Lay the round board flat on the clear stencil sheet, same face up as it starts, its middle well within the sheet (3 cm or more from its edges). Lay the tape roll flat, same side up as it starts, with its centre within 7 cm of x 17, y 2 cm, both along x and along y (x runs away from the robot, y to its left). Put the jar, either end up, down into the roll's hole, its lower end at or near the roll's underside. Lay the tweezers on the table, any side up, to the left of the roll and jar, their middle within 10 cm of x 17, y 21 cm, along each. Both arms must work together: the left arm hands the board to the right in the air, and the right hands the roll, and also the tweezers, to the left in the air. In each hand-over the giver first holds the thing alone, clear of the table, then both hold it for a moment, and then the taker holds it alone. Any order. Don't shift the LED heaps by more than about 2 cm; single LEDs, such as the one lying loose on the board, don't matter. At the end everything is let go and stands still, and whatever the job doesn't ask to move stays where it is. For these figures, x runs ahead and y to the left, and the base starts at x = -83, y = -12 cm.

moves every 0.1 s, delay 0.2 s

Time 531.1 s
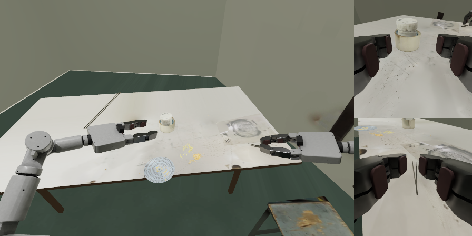C538 R603663393415535539542501591035e643625290 L461652414579526555557500418102e380646276 E500537

hold
hold
hold
hold
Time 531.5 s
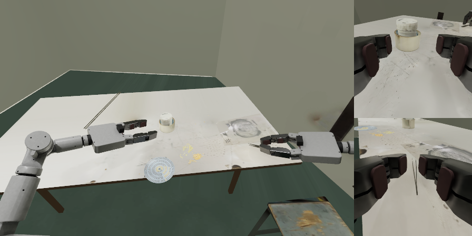C538 R603663393415535539542501591035e643625290 L461652414579526555557500418102e380646276 E500537

R501500500500500500493
R501501500500500500495
R501501500500500500506
R502501501
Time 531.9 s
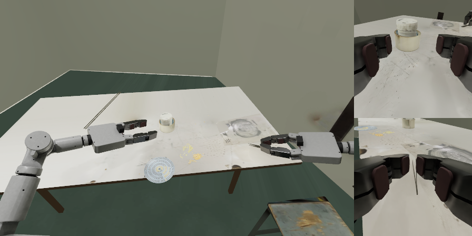C538 R603663393415535539542501591028e644625290 L461652414579526555557500418102e380646276 E500537

R502502501
R502502501
R502501501
R502501501
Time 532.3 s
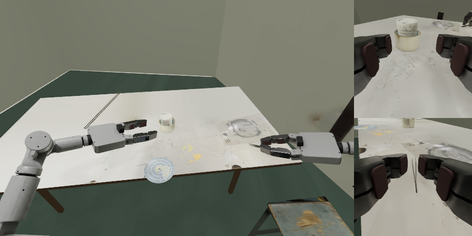C538 R604664393415535539542501591032e644625290 L461652414579526555557500418102e380646276 E500537

R501501500
R500501500
R500502500
hold
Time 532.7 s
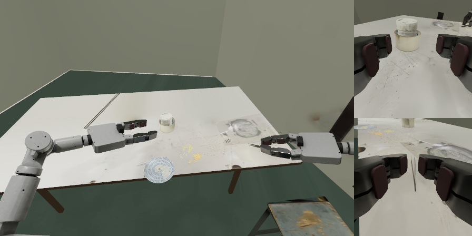C538 R604664394415535539542501591030e644624291 L461652414579526555557500418102e380646276 E500537

R500501500
R500501500
R500502500
R500502500500500500505
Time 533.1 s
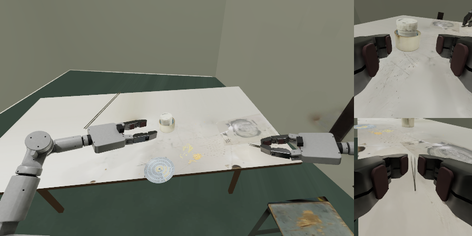C538 R604664394415535539542501591028e644624291 L461652414579526555557500418102e380646276 E500537

hold
R500502500
R500502500501500500506
hold
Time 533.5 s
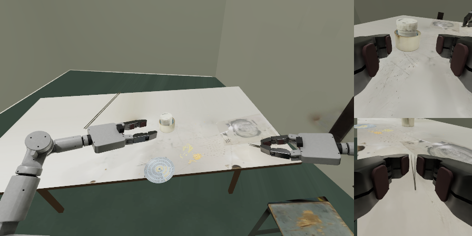C538 R604665394415535539542501591028e644624291 L461652414580526555557500418102e380646276 E500537

R500502500
R500503500
R500503500
R500502500
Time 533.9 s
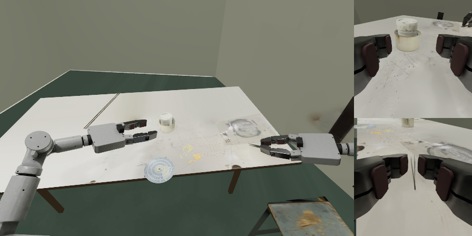C538 R604665394415534539542501591030e644624290 L461652414580526555557500418102e380646276 E500537

R500503500
R500500500
R500500500
R500501500
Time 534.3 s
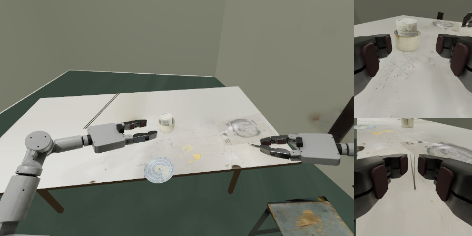C538 R604665394414534539542501591030e644624291 L461652414580526555557500418102e380646276 E500537

R500500499
R500499499
R500499500
R500498500
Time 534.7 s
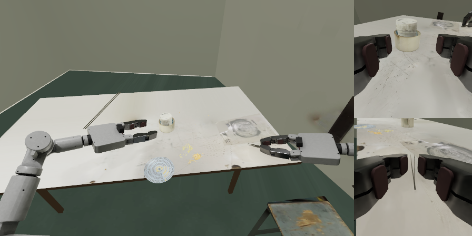C538 R604665394415534539542500591030e644624291 L461652414579526555557500418102e380646276 E500537

hold
R500500500499500501491
R500501500499500501491
R500500500500500500492
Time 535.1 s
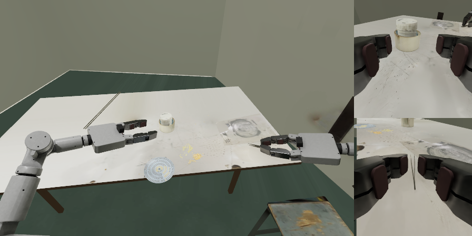C538 R604665394415534539542501591026e644624290 L461652414580526555557500418102e380646276 E500537

R500500500500500500494
hold
hold
hold
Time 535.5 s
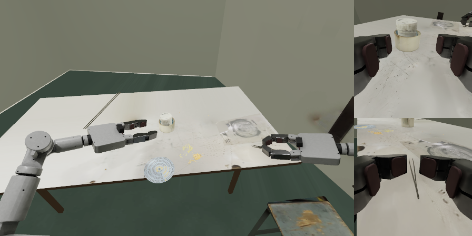C538 R604665394414534539542502591011e644624291 L461652414579526555557500418102e380646276 E500537

hold
hold
hold
hold
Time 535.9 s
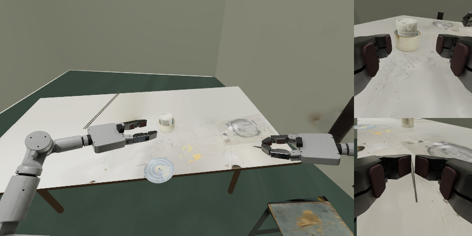C538 R604665394414534539542502591012e644624291 L461652414579526555557500418102e380646276 E500537

hold
hold
R500500500500500500505
hold
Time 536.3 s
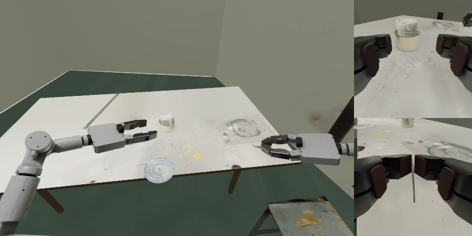C538 R604665394414534539542502591013e644624291 L461652414579526555557500418102e380646276 E500537

hold
hold
hold
R500496500
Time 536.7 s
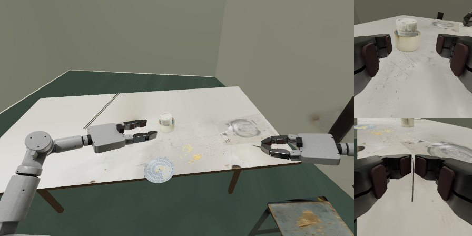C538 R604665394414534539542502591013e644624291 L461652414579526555557500418102e380646276 E500537

R500492500
R500487500
R500482500
R498473499
R496467498
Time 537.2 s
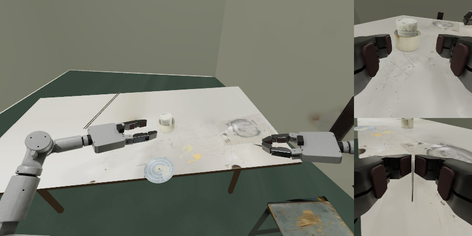C538 R604662394415535539542502591013e644624291 L461652414579526555557500418102e380646276 E500537

R495465497
R494465496
R496480498
R499495500
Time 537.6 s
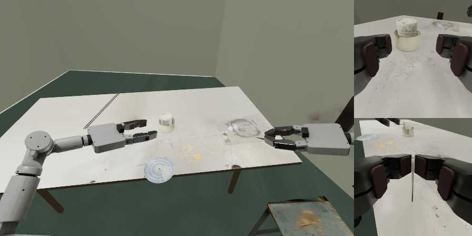C538 R602646393415535539542502591013e643624291 L461652414579526555557500418102e380646276 E500537

hold
hold
R480501502500498500500e490503503
R427501508498492502500e468505515
R365494508497484503500e442502528
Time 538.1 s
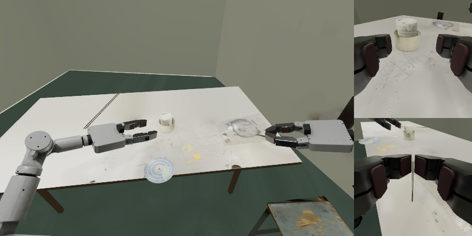C538 R599645392414534538541502591013e637625294 L461652414580526555556500417102e380646276 E500537

R323480498499478501500e424494534
R389482494501486500500e452494520
R394475484503486500500e453490516
R373469476504483499500e443485518
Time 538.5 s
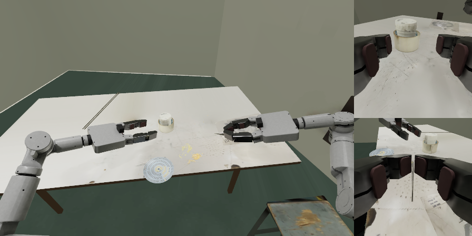C538 R547641394407534518520505598013e619624302 L460652413579526555557500418102e380646275 E500537

R398470474504486499500e453486514
R458486487502494499500e480494505
R492497498
hold
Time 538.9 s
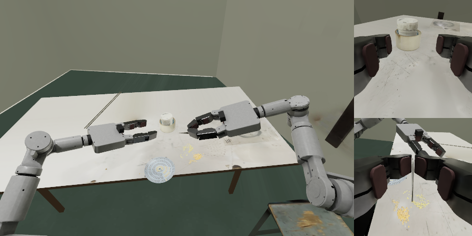C538 R508631386406534502502501600013e602620308 L460652414579526555557501418102e379646276 E500537

hold
hold
hold
hold
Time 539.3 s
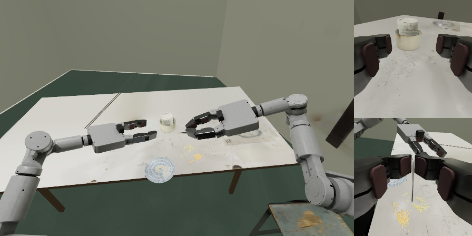C538 R508631385406535502502500600013e601620308 L461652414579526555557501418102e380646277 E500537

L506498498500502501500e502498504
L522494493499508502500e506489521
L539485487498515503500e510477540
L550474477498522505500e513463555
L551465467498526506500e515452560
L544460459499526507500e516446557
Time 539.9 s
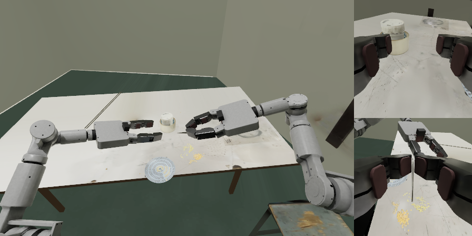C538 R508631386406535502502500600013e601620308 L472650408586531540542500409102e383639286 E500537

L532460456500525507500e515447547
L519466462500520506500e512453536
L509476477500512503500e507470521
L504490491500505501500e503488508
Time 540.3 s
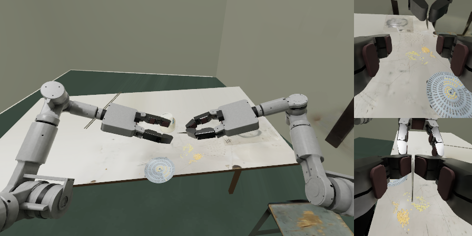C538 R508631386406535502502500600013e601620308 L488636391591541506507500400102e388620307 E500537

L501498498
hold
hold
hold
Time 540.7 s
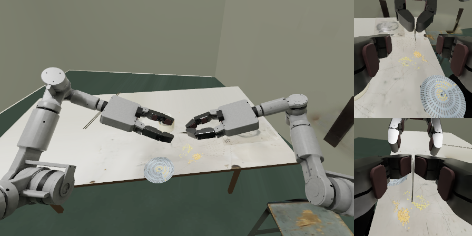C538 R508631386406535502502500600013e601620308 L490630387591542499499501400102e391613312 E500537

L514504499e508504498
L540510496e522509495
L545511494e525510494
L524505495e513506496
L506501498
hold
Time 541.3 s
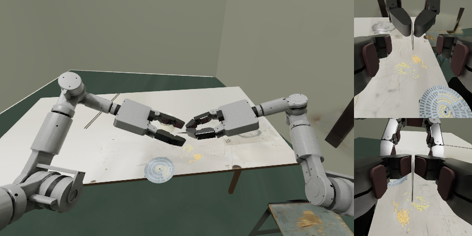C538 R508631386406535502502500600013e601620308 L503634385591542498498500400102e397615311 E500537

hold
hold
L500500501500500500460
L500500502500500500460
L500499502500500500493
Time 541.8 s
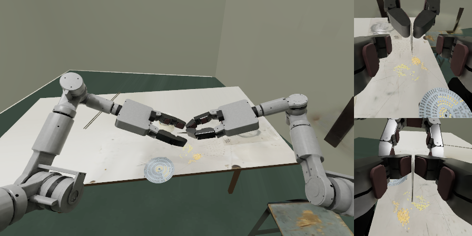C538 R508631386406535502502500600013e601620308 L504634385591542499498500400079e398616311 E500537

L500499502
L500500501500500500463e493500500
L500500501500500500460e493501500
hold
